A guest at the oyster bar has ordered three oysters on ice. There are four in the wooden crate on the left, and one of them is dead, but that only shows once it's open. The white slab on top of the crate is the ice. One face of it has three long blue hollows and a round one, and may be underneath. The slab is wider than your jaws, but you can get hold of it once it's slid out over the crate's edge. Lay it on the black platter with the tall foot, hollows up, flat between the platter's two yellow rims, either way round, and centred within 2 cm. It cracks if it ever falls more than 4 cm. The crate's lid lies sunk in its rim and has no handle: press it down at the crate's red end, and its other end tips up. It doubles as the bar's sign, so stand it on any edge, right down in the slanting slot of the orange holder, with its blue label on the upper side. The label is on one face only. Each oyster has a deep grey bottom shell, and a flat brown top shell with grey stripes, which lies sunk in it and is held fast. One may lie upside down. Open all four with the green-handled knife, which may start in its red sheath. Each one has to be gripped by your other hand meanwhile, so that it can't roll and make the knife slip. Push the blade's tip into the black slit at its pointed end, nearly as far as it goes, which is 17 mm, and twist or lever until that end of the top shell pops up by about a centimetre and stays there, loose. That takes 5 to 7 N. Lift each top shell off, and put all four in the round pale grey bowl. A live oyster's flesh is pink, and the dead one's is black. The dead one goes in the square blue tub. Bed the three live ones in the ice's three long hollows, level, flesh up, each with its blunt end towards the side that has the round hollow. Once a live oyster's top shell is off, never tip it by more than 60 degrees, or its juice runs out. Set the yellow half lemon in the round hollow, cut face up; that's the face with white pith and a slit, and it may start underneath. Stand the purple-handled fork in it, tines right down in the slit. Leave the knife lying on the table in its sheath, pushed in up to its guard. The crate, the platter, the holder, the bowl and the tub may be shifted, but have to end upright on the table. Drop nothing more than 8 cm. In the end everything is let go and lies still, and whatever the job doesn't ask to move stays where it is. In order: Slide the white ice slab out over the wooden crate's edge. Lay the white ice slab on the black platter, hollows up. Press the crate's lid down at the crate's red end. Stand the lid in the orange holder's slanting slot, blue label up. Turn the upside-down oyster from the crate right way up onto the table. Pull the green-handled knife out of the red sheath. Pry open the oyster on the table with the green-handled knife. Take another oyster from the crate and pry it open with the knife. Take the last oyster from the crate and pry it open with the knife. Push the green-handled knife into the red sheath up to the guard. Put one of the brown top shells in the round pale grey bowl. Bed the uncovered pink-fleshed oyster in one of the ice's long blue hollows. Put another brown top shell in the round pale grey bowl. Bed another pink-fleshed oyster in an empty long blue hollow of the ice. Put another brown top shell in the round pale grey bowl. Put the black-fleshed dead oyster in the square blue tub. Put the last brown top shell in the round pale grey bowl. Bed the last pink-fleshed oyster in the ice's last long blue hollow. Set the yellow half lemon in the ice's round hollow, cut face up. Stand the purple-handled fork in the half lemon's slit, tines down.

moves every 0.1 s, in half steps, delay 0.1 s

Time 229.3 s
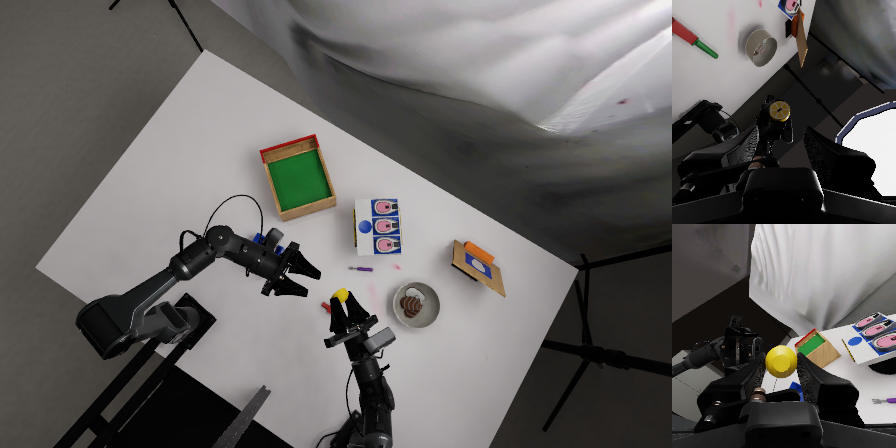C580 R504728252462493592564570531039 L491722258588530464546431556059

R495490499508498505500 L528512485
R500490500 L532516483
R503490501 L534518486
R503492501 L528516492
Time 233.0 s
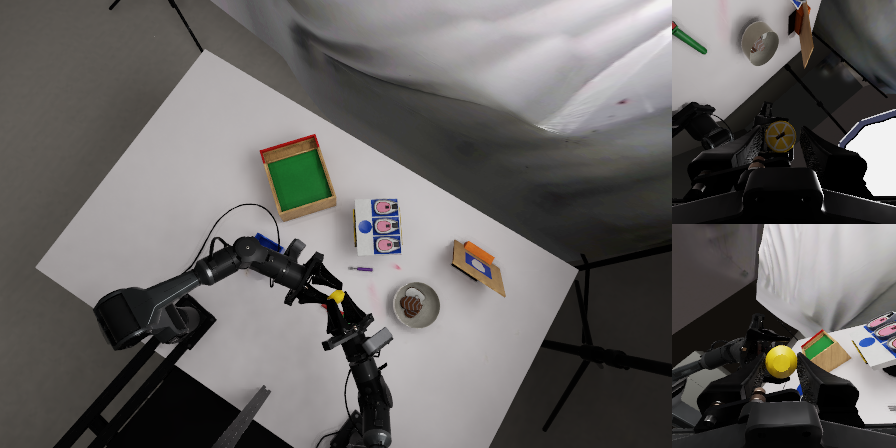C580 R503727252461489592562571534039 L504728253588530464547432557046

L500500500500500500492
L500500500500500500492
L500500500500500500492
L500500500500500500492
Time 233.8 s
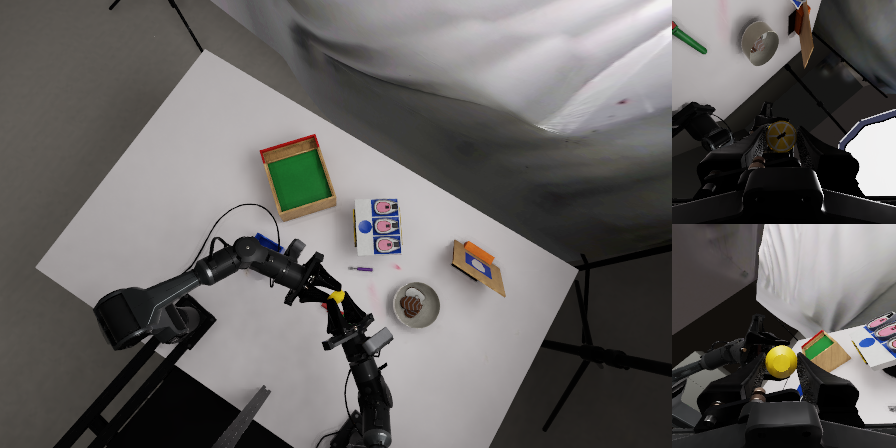C580 R504726252462489592562571534039 L504728253588530464547432557039

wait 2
R499500498498500501523
R499500498498500501523
R499502498498500501514
R502502499
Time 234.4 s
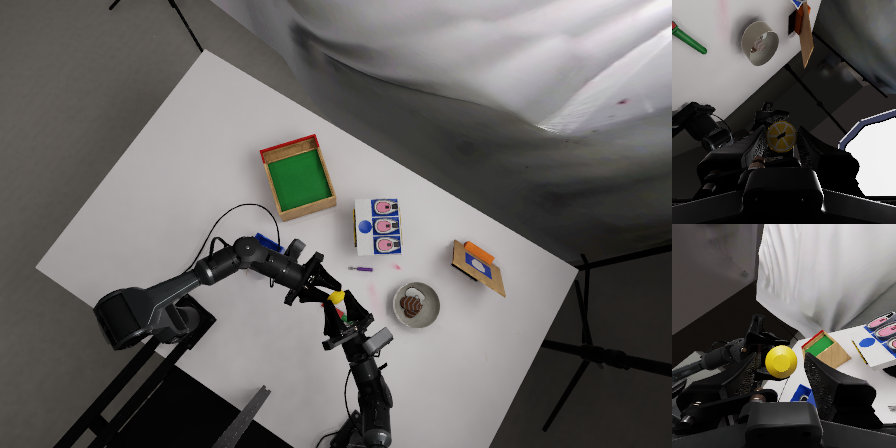C580 R504726252462489592562571534061 L504728253588530464547432557039

hold
hold
hold
R502502492 L497498502
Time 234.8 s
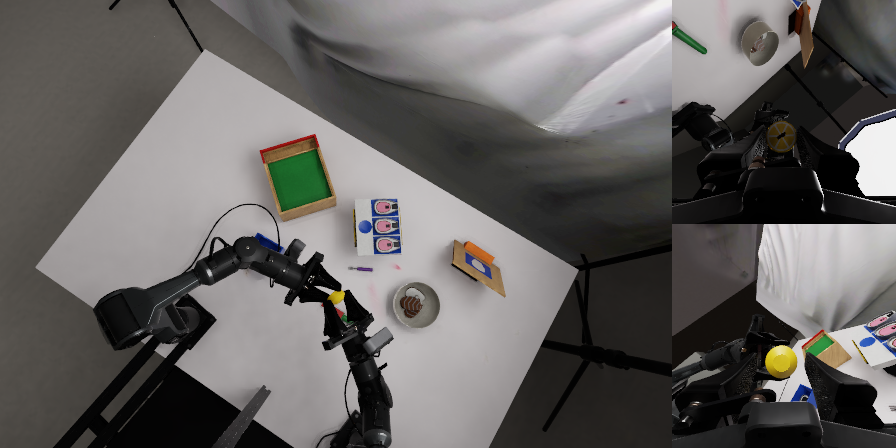C580 R504726252462489592561571534062 L504728253588530464547432557039

R505502485 L495498503
R511506475 L490498506501500502500
R516510469498502497500 L487498510504502502500
R534508482497510488513 L491506524518504510500
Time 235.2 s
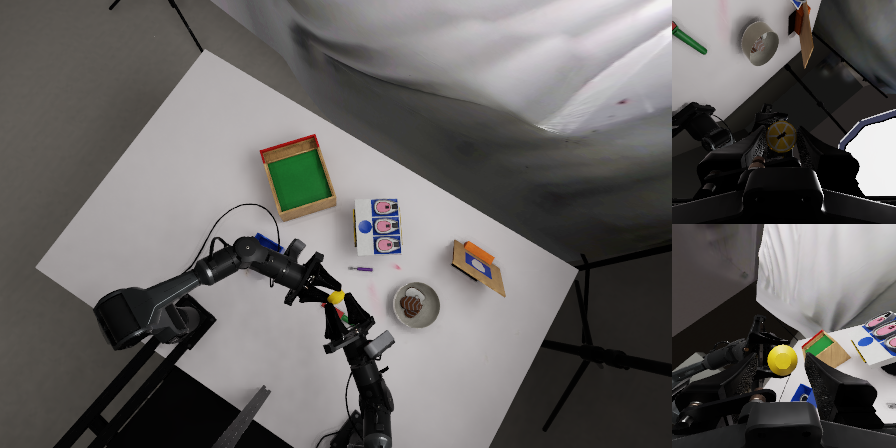C580 R505726249462489592562571533062 L503728253588531464547432556039

R549502496496518479513 L497512537533508515500
R579510530489532462518 L513530556553512526500
R600516554482542448512 L525548572567514534500
R619538566474546434509 L535560584580516540500
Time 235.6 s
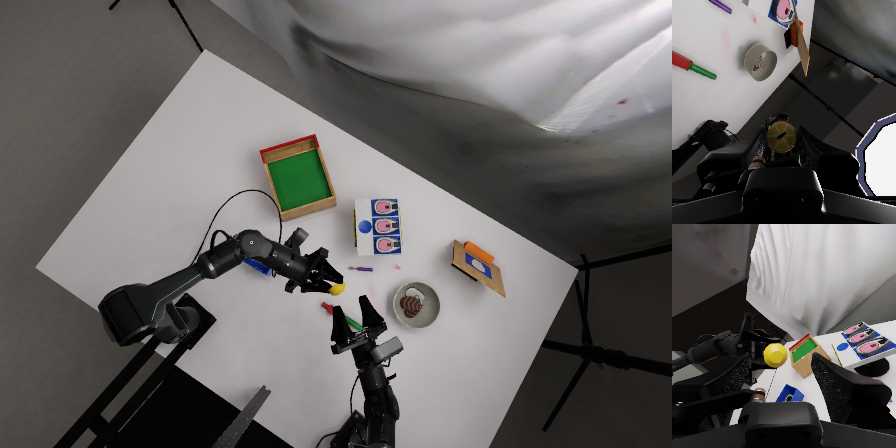C580 R513727250471497596573564524082 L505730259583545468555426539039

R632558567465548430500 L539566591587516543500
R630594559452542429500 L539566591592518545500
R621616549441534430500 L539564596592516545500
R599634531432516434500 L540562597594516544500
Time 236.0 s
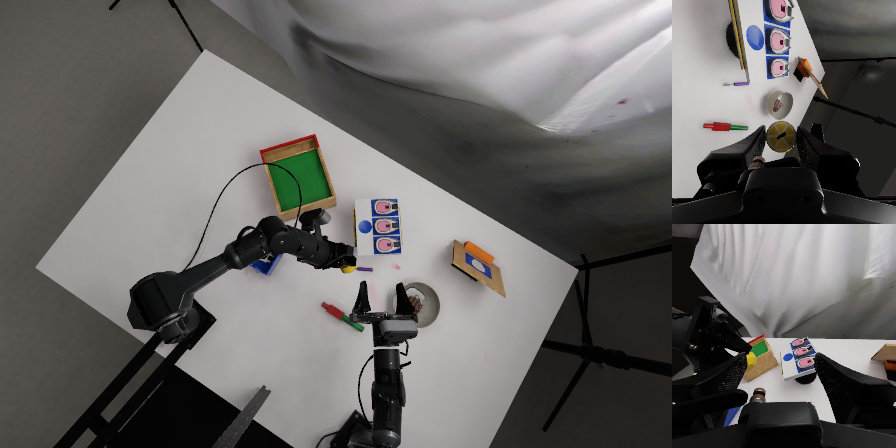C580 R532737261498522598595532495088 L512740272567573487574432496039

R580644520424504441500 L538560598594516544500
R549646508421486450500 L537558597592516545500
R525646499419474455500 L537554597591516543500
R511616491435476469500 L532544588581514537500
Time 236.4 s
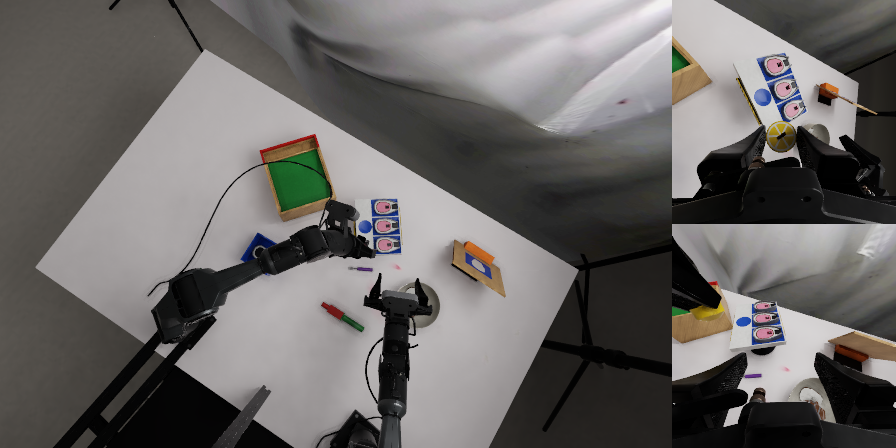C580 R543760264512558581599496489088 L520752287548585522583463459039

R498582489454472481500 L517524560554508523500
R478550499472470496500 L505504532528502511500
R457564503464454503500 L510502536531502509500
R432582508463434508500 L514502534531504509500
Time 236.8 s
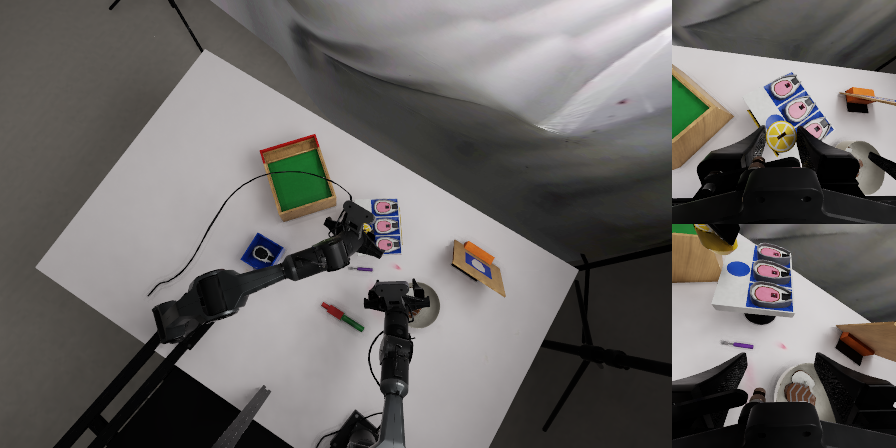C580 R542774263508576565599484507088 L523758295538582543584489446039

R417594506465418512500 L514506534532504511500
R411586507479420515500 L509500523519502505500
R411572512491426520500 L506490513512500500500
R430554512499444517500 L505486509507500496500
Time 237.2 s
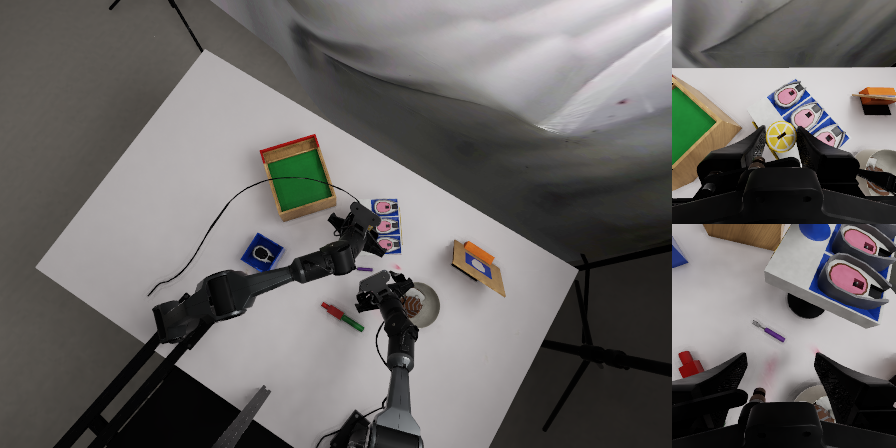C580 R530787263479585548587494548088 L524761299534579552582502443039

R447540513502460515500 L504486507505500497500
R467524508502478511500 L503488505
R484512505502488508500 L503488505
R492506502501496506500 L500492504
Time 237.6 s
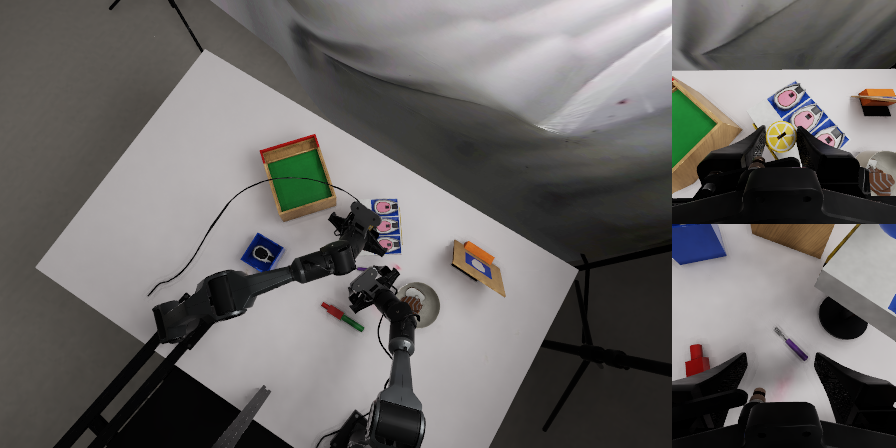C580 R522793265464583542575499566088 L524760299534578552582502443039

R497504502 L502492503
R498504501 L501494502
L500496500
hold
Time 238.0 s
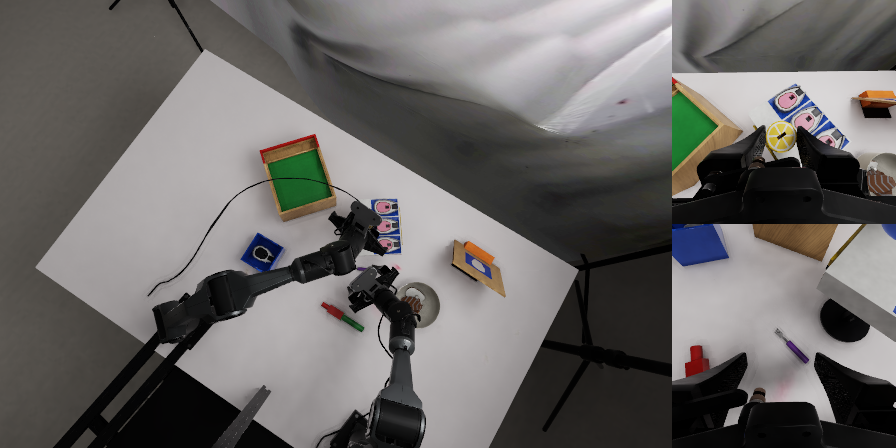C580 R522794265463582542575500567088 L525760300535577553582502443039

hold
hold
hold
hold
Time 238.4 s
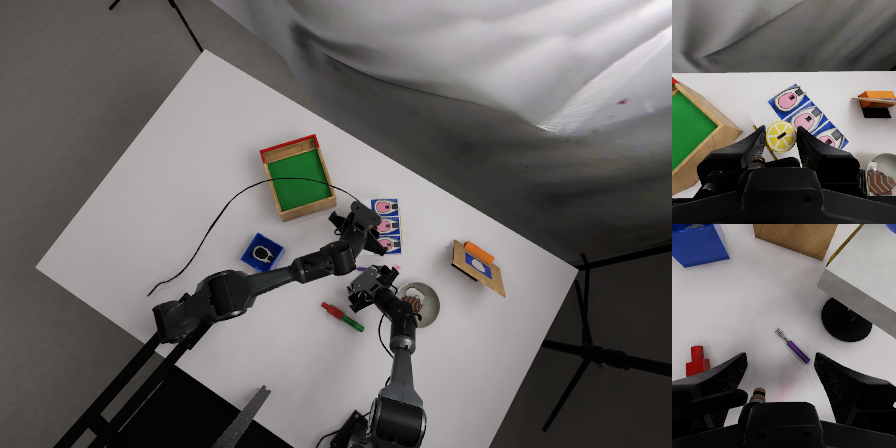C580 R522794265461582542575501567088 L525760300535577553582502443039

hold
R499502503
R497506507
R496510512
R491514517
R491516520
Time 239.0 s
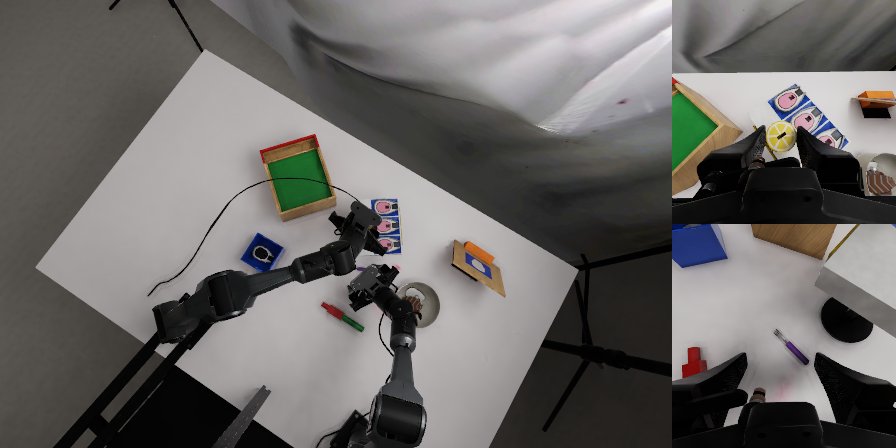C580 R522795266461582542575502566088 L525760300535577553582502443039

R491518520
R493518516
R497518514
R497516511
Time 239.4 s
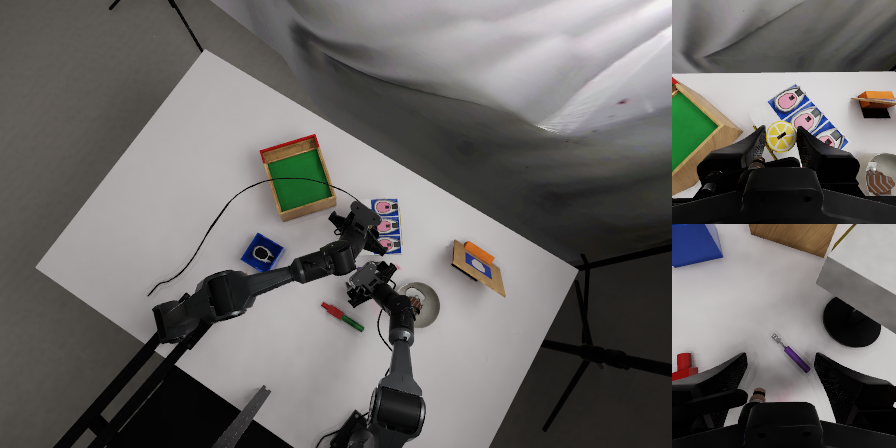C580 R521798268460582541575503566088 L525759300535577554582502443039

R497516511
R498512508
R499508505
R500502504
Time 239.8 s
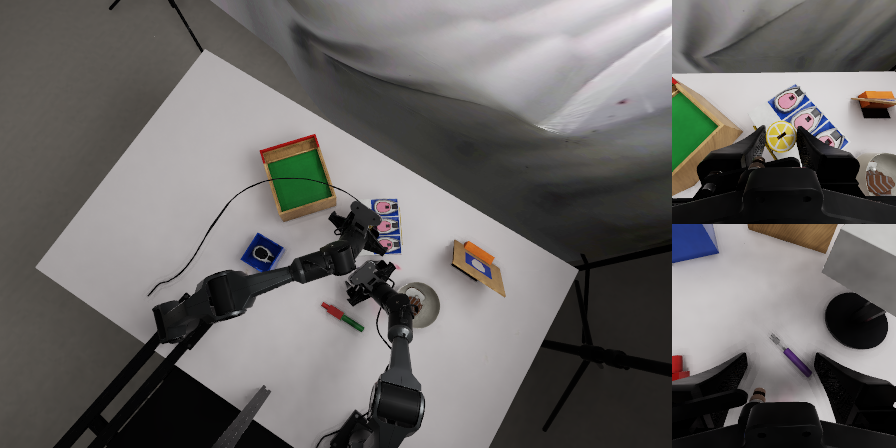C580 R520800269460582541575503566088 L525759300535577554582502443039

R500502504
hold
hold
R499500503501500497460
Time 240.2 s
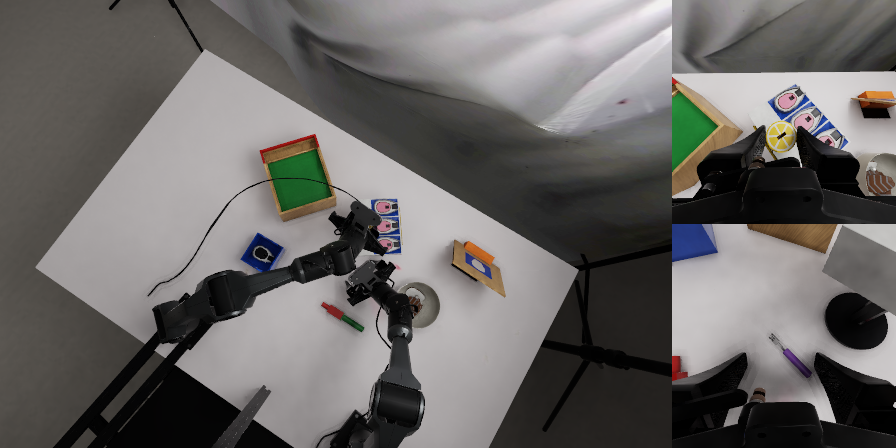C580 R520800269461582542575502566088 L525759300535577554582502443039

R501500502501500497460
R500500500501500497460
R500500500500500500460
R500500500500500500460
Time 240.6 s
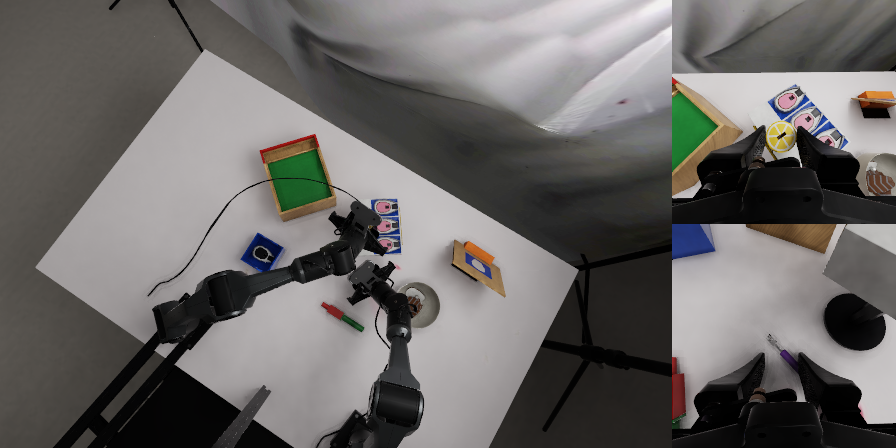C580 R520801270462582542575501566034 L525759300535577554582502443039

R499500498500500500475
R500502496498500501494
R499508494
R499506494
